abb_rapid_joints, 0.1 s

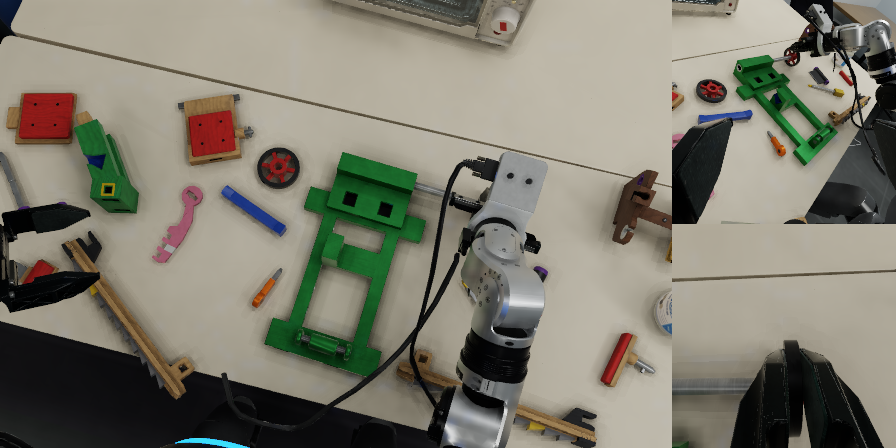R joints -57 -17 -10 12 32 74 -23, 421 -176 54, 72 -4 -70, -8 -100 -2, 8. L joints -2 75 53 -4 -60 72 -74, 223 226 217, 47 -85 -25, -71 -53 46, 82. Camera 143 -40 808, 25 6 -97, 23 -97 0
T_ROB_R: MoveAbsJ [-56.6,-17.1,-10.3,11.9,32.3,74.0,-22.7], vmax, fine, tool0;
T_ROB_R: g_MoveTo 7.9;
T_ROB_L: MoveAbsJ [-2.0,75.1,52.9,-4.3,-59.7,72.1,-74.5], vmax, fine, tool0;
T_ROB_L: g_MoveTo 81.8;

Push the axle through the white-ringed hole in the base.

T_ROB_R: MoveAbsJ [-57.0,-15.8,-10.1,11.3,33.5,74.3,-24.9], vmax, fine, tool0;
T_ROB_R: g_MoveTo 0.0;
